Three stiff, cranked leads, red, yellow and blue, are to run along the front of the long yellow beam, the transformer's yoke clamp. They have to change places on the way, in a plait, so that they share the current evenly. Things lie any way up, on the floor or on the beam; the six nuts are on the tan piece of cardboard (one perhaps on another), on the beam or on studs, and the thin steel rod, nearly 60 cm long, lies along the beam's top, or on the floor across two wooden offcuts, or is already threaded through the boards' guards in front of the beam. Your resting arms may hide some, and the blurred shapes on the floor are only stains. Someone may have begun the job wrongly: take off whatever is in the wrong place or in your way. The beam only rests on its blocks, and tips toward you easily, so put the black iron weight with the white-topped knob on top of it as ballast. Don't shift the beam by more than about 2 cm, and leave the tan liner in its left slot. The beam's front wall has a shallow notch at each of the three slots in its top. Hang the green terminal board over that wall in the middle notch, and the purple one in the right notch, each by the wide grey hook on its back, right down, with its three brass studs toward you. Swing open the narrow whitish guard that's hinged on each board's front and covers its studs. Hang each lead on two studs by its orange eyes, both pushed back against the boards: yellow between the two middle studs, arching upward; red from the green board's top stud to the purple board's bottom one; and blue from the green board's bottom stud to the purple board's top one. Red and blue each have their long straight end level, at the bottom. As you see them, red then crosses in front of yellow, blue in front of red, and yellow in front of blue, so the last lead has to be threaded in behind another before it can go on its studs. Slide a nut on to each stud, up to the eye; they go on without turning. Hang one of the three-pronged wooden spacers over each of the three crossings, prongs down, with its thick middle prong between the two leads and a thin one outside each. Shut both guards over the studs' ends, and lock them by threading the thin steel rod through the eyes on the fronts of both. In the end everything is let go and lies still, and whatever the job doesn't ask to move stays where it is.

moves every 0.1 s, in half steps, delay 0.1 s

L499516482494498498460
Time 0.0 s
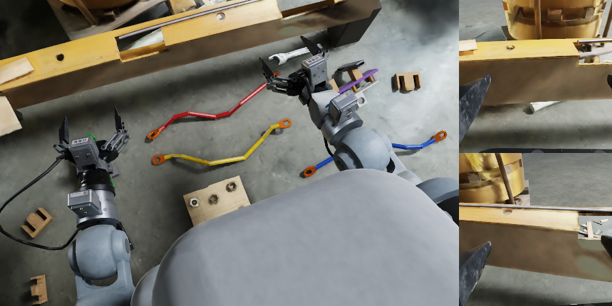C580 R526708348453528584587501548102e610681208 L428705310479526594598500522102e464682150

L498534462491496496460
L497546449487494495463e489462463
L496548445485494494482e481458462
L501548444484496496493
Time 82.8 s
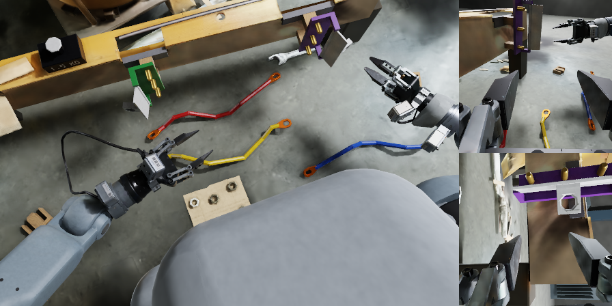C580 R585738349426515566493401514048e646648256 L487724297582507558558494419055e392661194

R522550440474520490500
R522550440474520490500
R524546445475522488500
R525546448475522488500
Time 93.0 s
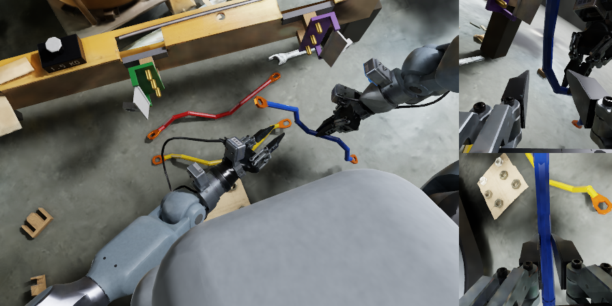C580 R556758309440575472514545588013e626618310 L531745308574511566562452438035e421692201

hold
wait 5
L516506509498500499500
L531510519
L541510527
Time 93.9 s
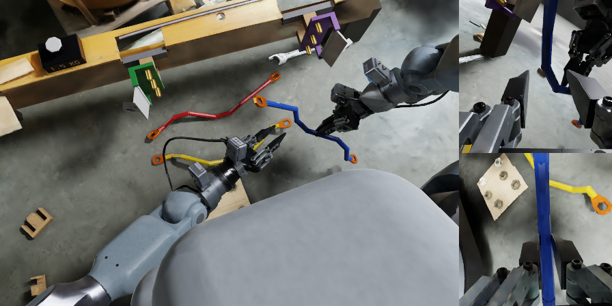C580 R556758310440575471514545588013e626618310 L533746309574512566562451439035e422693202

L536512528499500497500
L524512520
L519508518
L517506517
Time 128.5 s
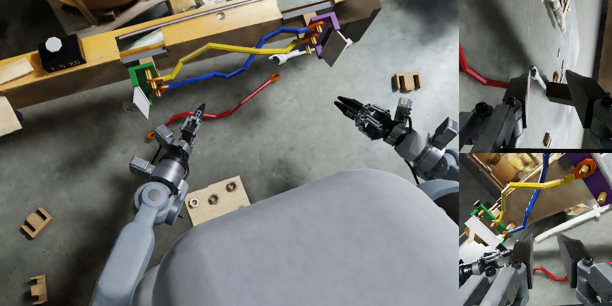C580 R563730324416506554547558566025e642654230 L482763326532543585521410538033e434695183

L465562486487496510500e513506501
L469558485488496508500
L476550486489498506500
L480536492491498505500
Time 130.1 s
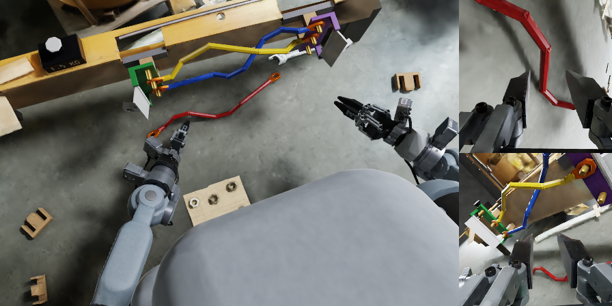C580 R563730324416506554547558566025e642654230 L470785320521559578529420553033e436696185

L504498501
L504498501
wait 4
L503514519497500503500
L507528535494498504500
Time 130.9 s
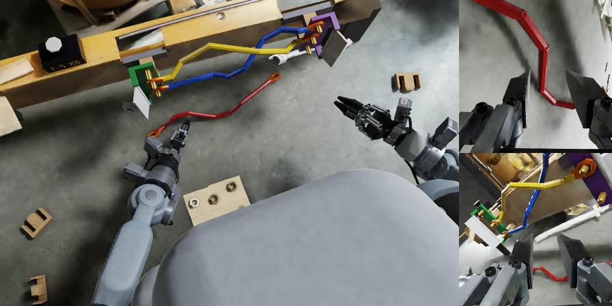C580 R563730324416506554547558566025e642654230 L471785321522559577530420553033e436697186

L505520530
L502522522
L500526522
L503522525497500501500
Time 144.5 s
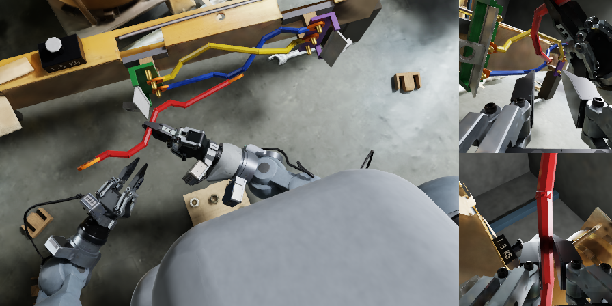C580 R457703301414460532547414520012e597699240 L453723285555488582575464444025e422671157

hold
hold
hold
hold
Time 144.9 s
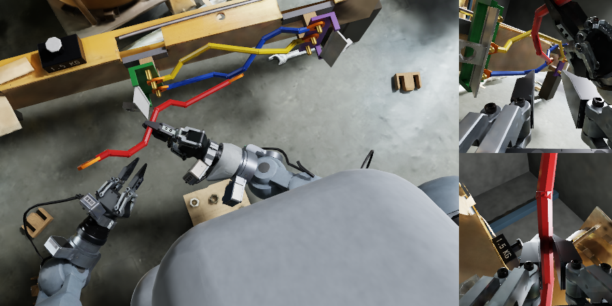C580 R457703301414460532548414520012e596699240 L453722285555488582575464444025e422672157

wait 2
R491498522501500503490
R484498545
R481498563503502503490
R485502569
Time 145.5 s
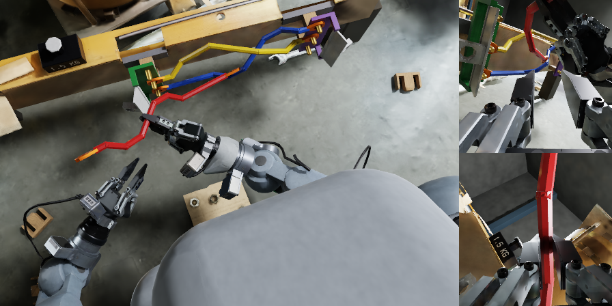C580 R455703307415459532549415520012e594700243 L453723285555488582575464444025e423672157

R511512563501504503490e490504546
R535522553501506503490e509496536
R544534541500506500490
R544534539498506499490
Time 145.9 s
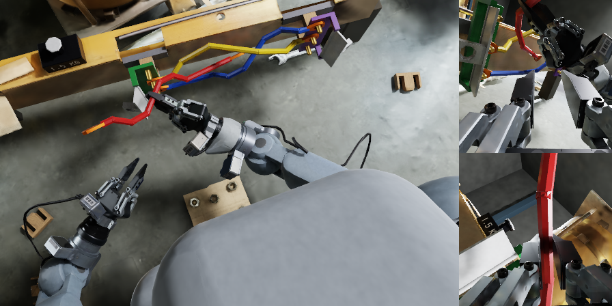C580 R458705318417456535551416517012e592701250 L453723285555488582575464444025e423672157

R549530544498508499490
R550530546497508501490
R549530544499508502490
R549532544500508500490
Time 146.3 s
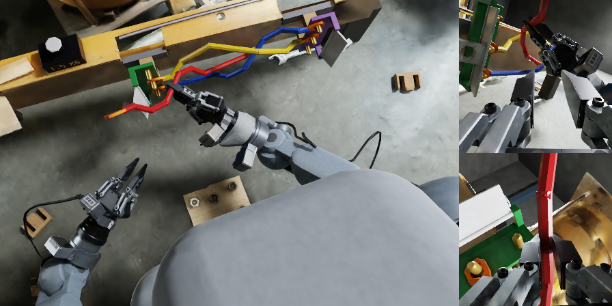C580 R468711326419456539553417516012e594700252 L453723285555488582575464444025e423672157

R544530539496508499490e517492517
R540526535493506497490e518492514
R530524523491504496490
R529524520488504497490
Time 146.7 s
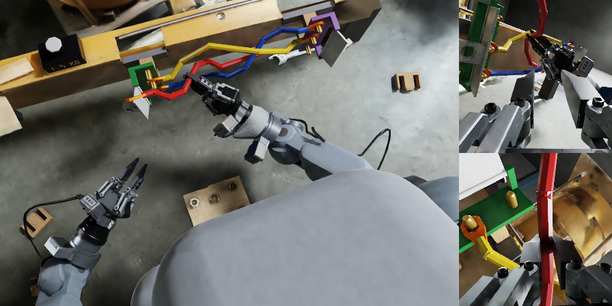C580 R476716334421458545553417516012e597699254 L453723285555488582575464444025e423672157

R529522518488506497490
R529520518489506496490
R529518518489504496490e523490501
R530518521488504497490e525490503
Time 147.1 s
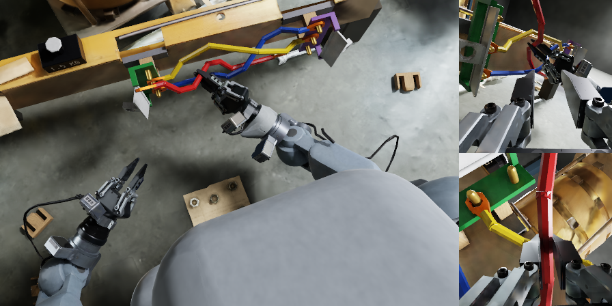C580 R482721337422464551552417522012e600698253 L453723285555488582575464444025e423672157

R526520517488504497490
R522518511490504498490
R516510509494502498490
R513508510493502495490
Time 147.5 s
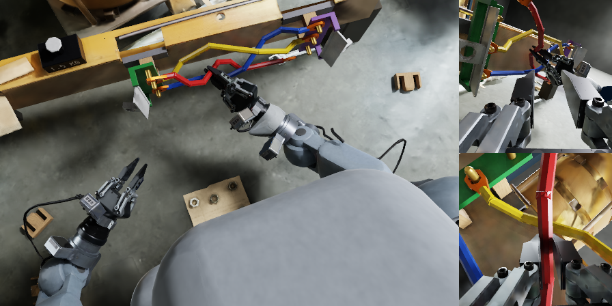C580 R487725341423470556551418526012e604696253 L453723285555488582575464444025e423672157

R514508508490502492490
R515508506492502493490
R508502501
R501502496494500489490
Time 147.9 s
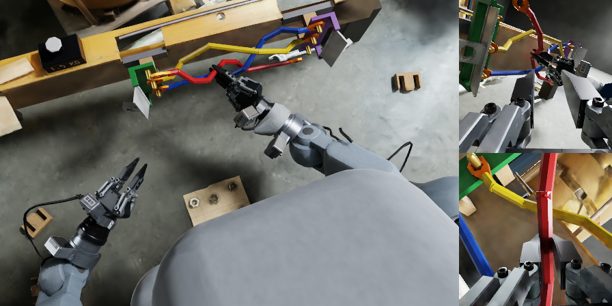C580 R489727342422476558548417530012e608694251 L453723285555488582575464444025e423672157

R502506490489500478490e545474495
R503498486491498475490e552468495
R497496480490496477490
R496492488494498489490
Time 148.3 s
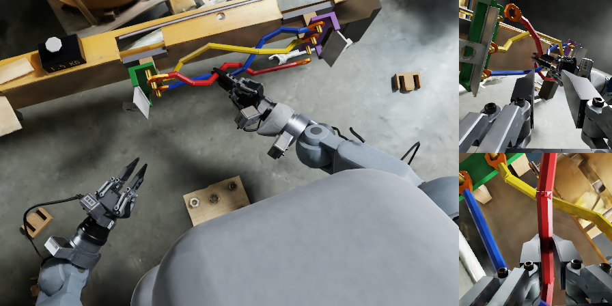C580 R490730341420493559534413536012e614690251 L453723285555488582575464444025e423672157

R497488497
R500496500
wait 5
R499504502498498488490
R499508502497498480490
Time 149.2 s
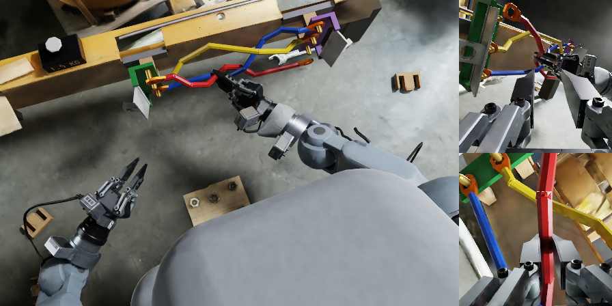C580 R490729339419498558530413538012e617688250 L453723285555488582575464444025e423672157

R498498510502498486490
R494496515500498494490
R494498521
R495496524
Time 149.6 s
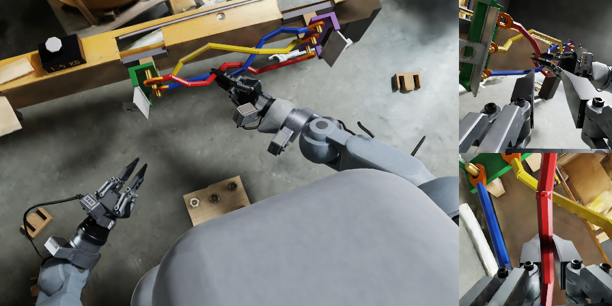C580 R489730341418505557522411539012e618687252 L453723285555488582575464444025e423672157

R496498520
R496498516
R496500516
R495500517
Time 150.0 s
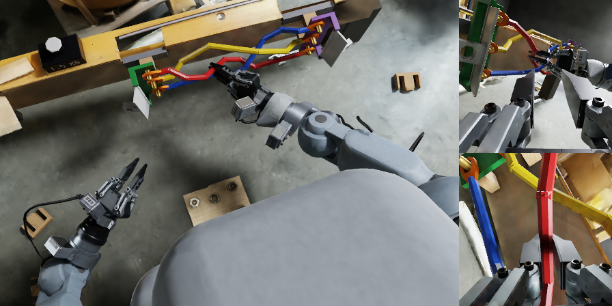C580 R488730345418506557521411539012e617688254 L453723285555488582575464444025e423672157

R495500517
R496500511
R497498507
R500498506
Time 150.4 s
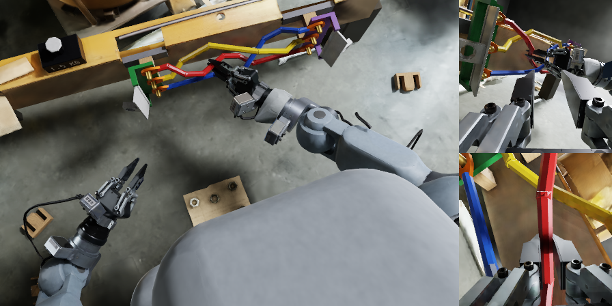C580 R488730347418506557521411539012e616688255 L453723285555488582575464444025e423672157

R500498506
R500498504
R500498504
R500498506
R500498506
R500498504
R500500504
R500500504
R500500504
R500500504
R500500504
R500500504500502500514 L507520494497508512517
R500500504500502500514 L513540490493514523517
R500498504502502501512 L513552490489516528512
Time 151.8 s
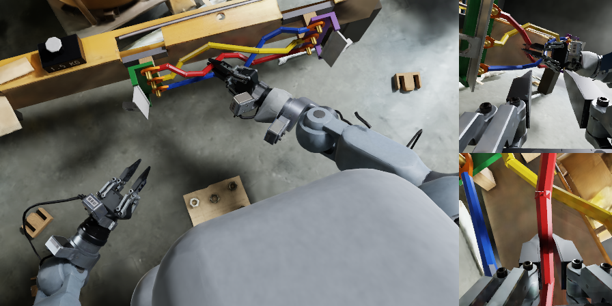C580 R487730347418506557521411539013e616689255 L454724284558490581575466443030e422672157

L519556486486518529500e485492505
R519502484 L521554485487520532500e487494506
R538500470 L515550489489518532500
R551500460 L515550491489518532500
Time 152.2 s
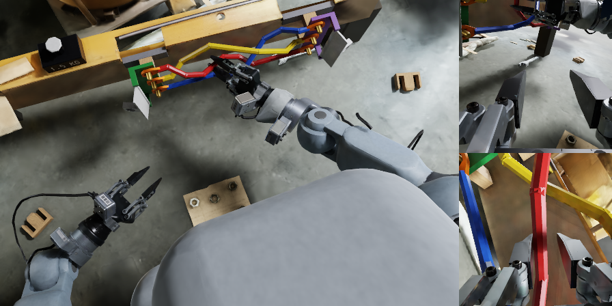C580 R490730346419505558522410538025e617687254 L458738280568514572573478435041e418669158

R553496459 L520552489488520530500
R532496474 L522552487488520530500
R511498489 L520552487489520532500
R499496497 L522550487489520532500
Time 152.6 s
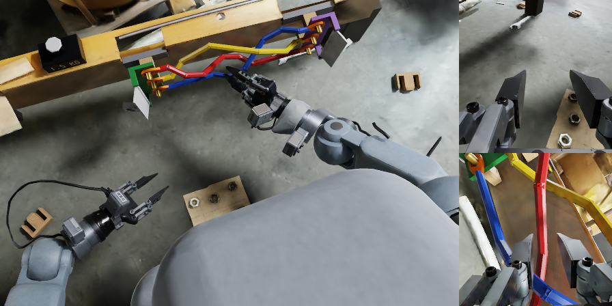C580 R498729341419505558522410538025e624682251 L461751277571537559567488427041e413668161

L524550488488520530500
L524550488488520530500
L522550489488520530500
L523550490490520530500
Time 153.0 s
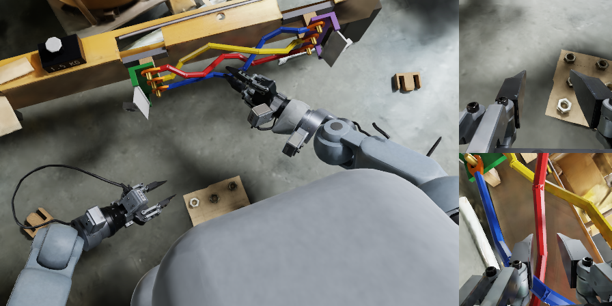C580 R498729340419505558522410538025e624682251 L464763273568559545558495419041e410668165

L523550490490520530500
L528550490488520530500
L526550489488520530500
L526544489490518526500
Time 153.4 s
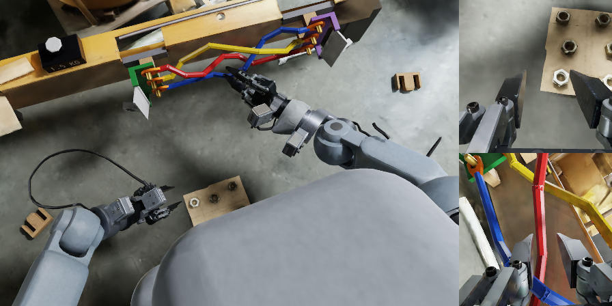C580 R498729340419505558522410538025e624682251 L467775270557577529547499412041e410672171

L523536490491516522500
L519530495493514519500
L515514500496508509500
L512512498497506507500
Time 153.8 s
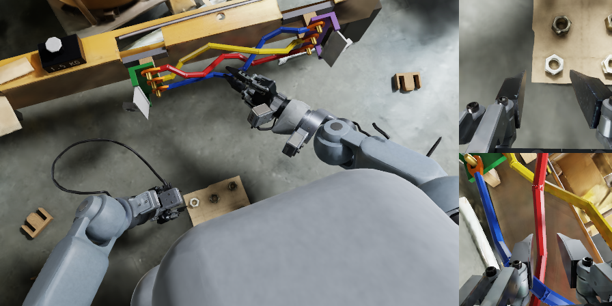C580 R498729340419505558522410538025e624682251 L470783268546587519538500408041e411677176

L506516496498506510500
L512514496497506507500
L510514496497506507500
L507514499497506507500
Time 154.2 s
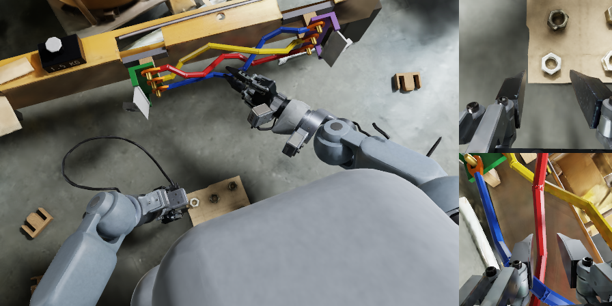C580 R498729340419505558522410538025e624682251 L471786267541590515535500406041e412679179

L506514496497506507500
L506512496497504507500
L506510496498504506500
L505504498
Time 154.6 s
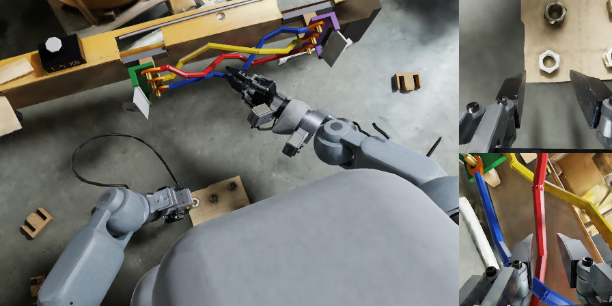C580 R498729340419505558522410538025e624682251 L472788266537592512531500405041e413681181

hold
hold
hold
L503518497500496500500
L506532496499492502500
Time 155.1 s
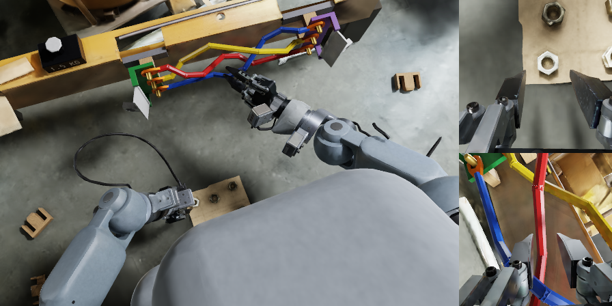C580 R498729340419505558522410538025e624682251 L473789266536592512531500405041e413682182

L506528491497494501500
L506522496
L506522502
L509522504
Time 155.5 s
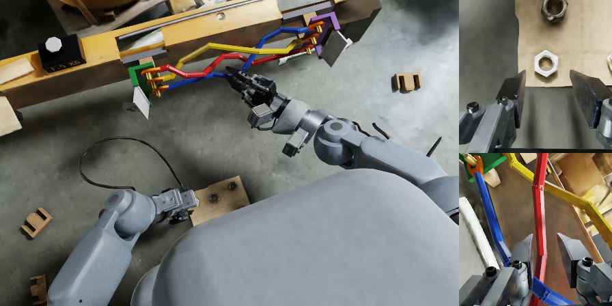C580 R498729340419505558522410538025e624682251 L474794266535593512534499406041e416684182

L507518503
L505510504
L503510503
L505512504
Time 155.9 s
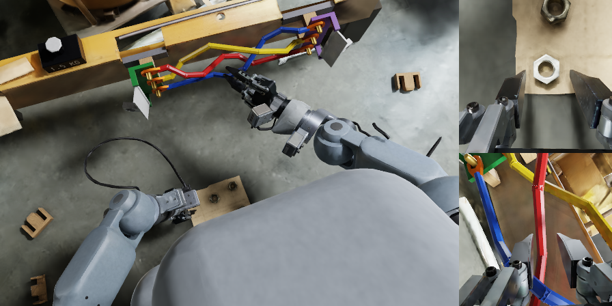C580 R498729340419505558522410538025e624682251 L475797266535593512534499406041e418686183

L506514502
L507512505
L503508503e512508496
L501502503e510504496
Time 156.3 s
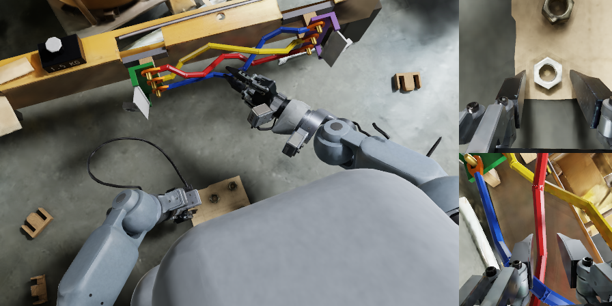C580 R498729340419505558522410538025e624682251 L476800266535593512534499406041e419687184

hold
hold
L500500500500500500460
L500500500500500500460
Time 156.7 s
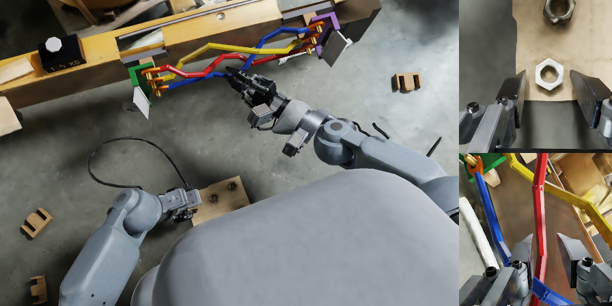C580 R498729340419505558522410538025e624682251 L476800267535593512534499406036e420687183

L500500500500500500470
L502500501500500500476
L502500501500500500476
L500500500500500500476
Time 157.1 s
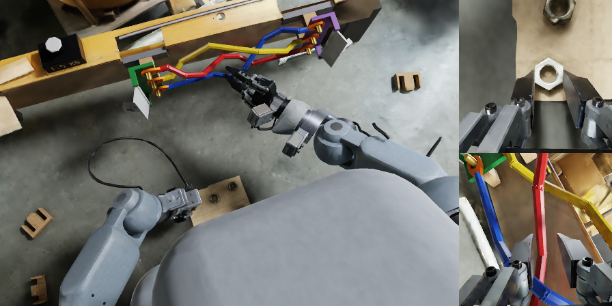C580 R498729340419505558522410538025e624682251 L476800267535593512534499406025e420687183

hold
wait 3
R502516484490498494518 L500470500
R506532468482498486518 L500440500
R504524474487500490513 L504448506
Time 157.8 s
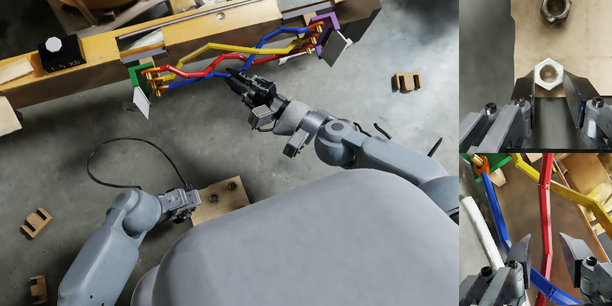C580 R498732338419510557519412543034e625681250 L475797266535593511534499406025e419686182

R502526468485500490500 L501454524516500502490
R506542459478500485500 L492452536527500507490
R506548448474498483500 L490448546535502510490
R505548446474498483500 L492452551539502511490
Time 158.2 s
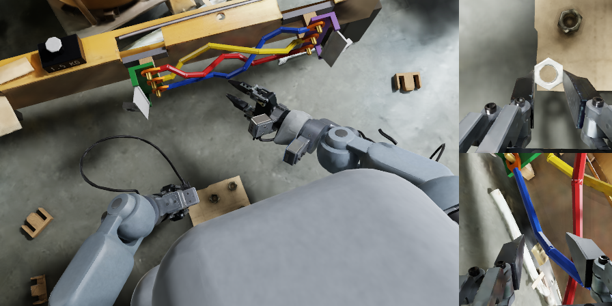C580 R499739332420525555511417554042e628678249 L473787271531592524534513407025e417682178

R505548446475498481500 L491454548539502511490e509486461
R505546446473498481500 L490456546537502510490e512488464
R505546446473500482500 L489456549537500510490
R506546448474500483500 L491458550537500510490
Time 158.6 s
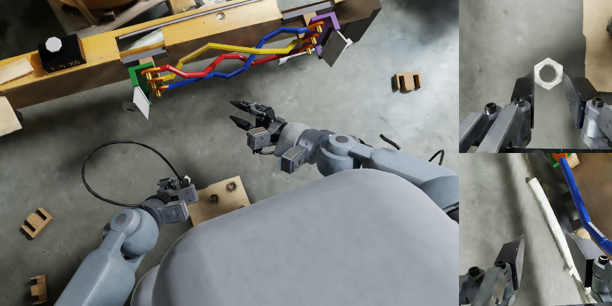C580 R501749322425546548499427569042e630676248 L470779282524584548530540414025e417679171

R505548446474498483500 L489458548537500510490
R504546448474498483500 L488458547538502513490
R503546449474500483500 L488460547538502513490
R503546449473500482500 L490464546537500510490
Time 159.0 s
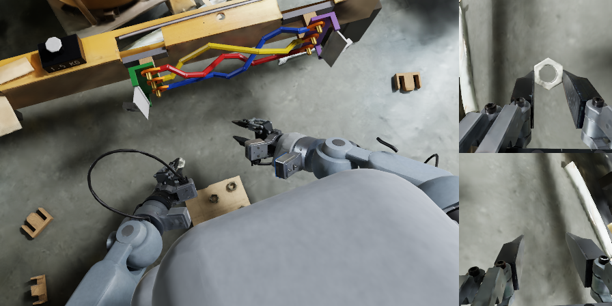C580 R503759311432563537491442581042e630676248 L467769293517570570525565429025e419678167

R501546449473498482500 L491466544535500510490
R502544451474498483500 L488466545534502512490
R503546449475500481500 L488464547536502512490
R505548450475500481500 L487464549536500512490
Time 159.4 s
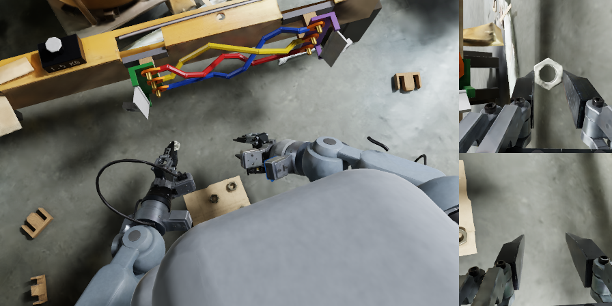C580 R505769301441577524484460590042e627679250 L464761303512550586518584448025e422680167

R503548449474498483500 L488466547536500512490
R507550451474500483500e466530499 L487466549536502512490
R505546455476500484500e465530495 L487470544534502512490
R503538465480500485500 L487474538529500509490
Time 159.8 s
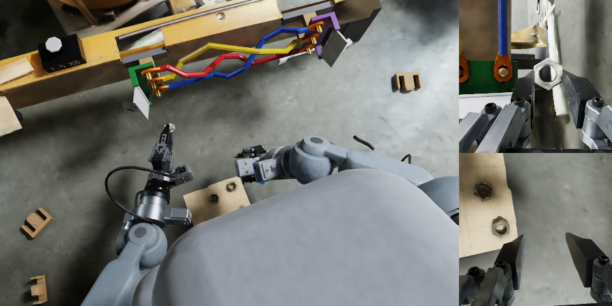C580 R506779290451587508479479596042e622684251 L462753313509527596509596473025e425684170

R505532476484500487500 L490482530521500506490
R502518484490500492500 L495490517512500503490
R502516486493500495500e482514486 L496490516511500504490
R500516483491500494500e480516481 L498486516513500505490
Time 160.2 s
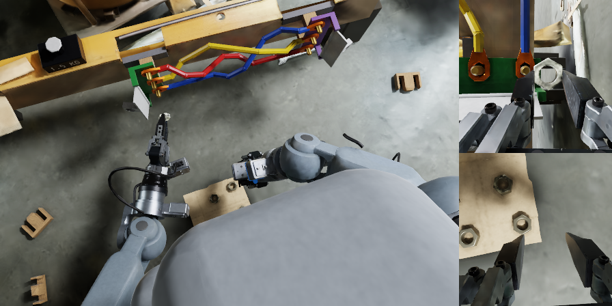C580 R507784286458591500478490597042e618687252 L460749318508514599505599486025e428687173

R502518484491500494500 L498488516512500503490
R504514491493500495500 L499490513510502502490
R504512491493500495500 L499492513507502503490
R501512487493500495500e481514482 L499490513507500503490
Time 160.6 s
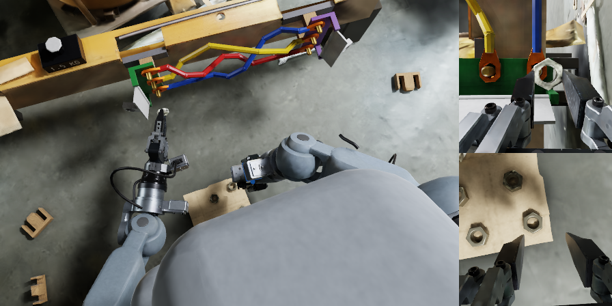C580 R507787283461592495477496597042e615690250 L459747320509507599502600493025e429689176

R501512487493500495500e479514477 L499488513510500502490
R500510489494502498500 L500490511508500501490
R503508497 L500498506
R501504498 L503498503
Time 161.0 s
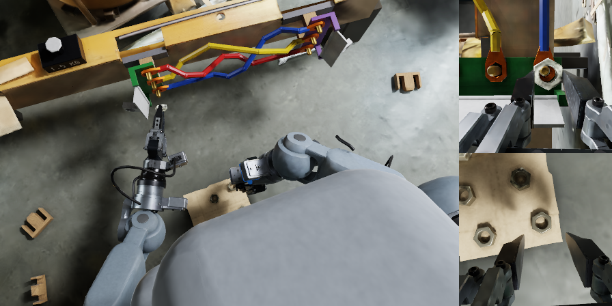C580 R507788281463593492477500597042e612692248 L458745322508502600501600498025e430691177

L504498501
L504496501
L504496501
L504496501
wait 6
L497500514502500501490
L494502526504500501490
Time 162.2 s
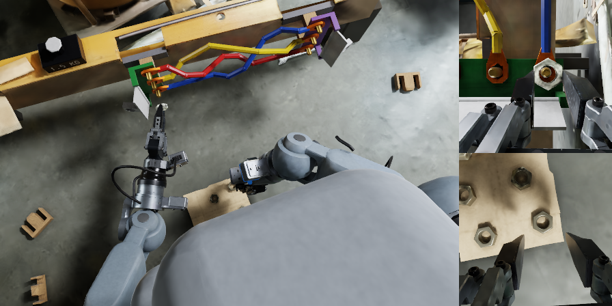C580 R507789280463593491477500597042e612692247 L458745323509501600501600499025e430691178

L490504530
L490506526
L491506522
L492506520
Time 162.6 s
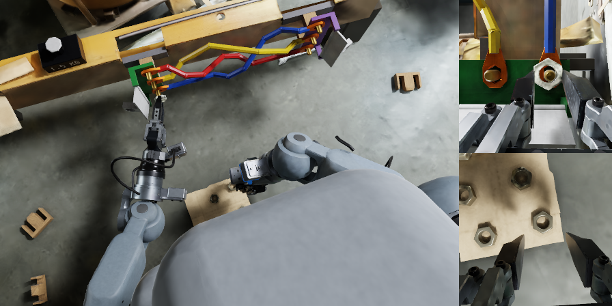C580 R507789280463593491477500597042e612692247 L457745328509499600501600501025e431693182

L491502518
L495500517
L495500513
L494500515
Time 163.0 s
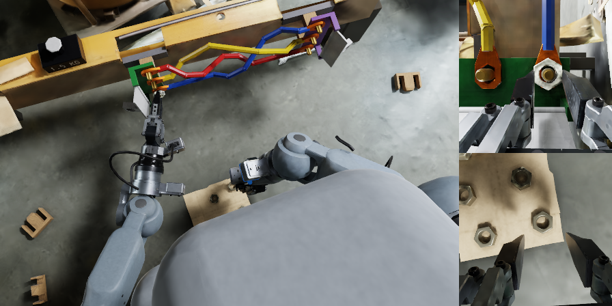C580 R507789280463593491477500597042e612692247 L456745331509500600500600500025e431694184

L493500517
L496500511
L496500511
L496500511
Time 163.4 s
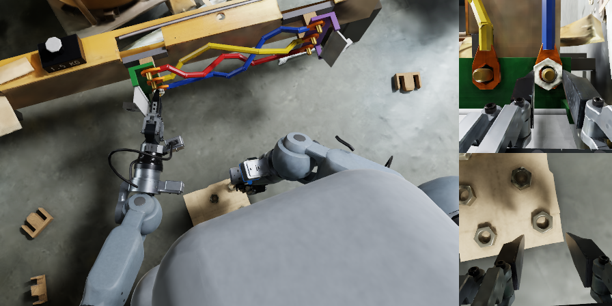C580 R507789280463593491477500597042e611692247 L456745332509499600500600501025e431694185

L496500511
L496500511
L496500511
L496500511
L496500511
L496500511
L496500511
L496500511
L496500511
L496500511
R494516498501506498500 L496500511500498500514
R486534497501512498500 L496500511500498500512
R482544491498510499500 L496500509500498500510
R486546492e461520467 L493504501
R489536496e464516471 L495504481
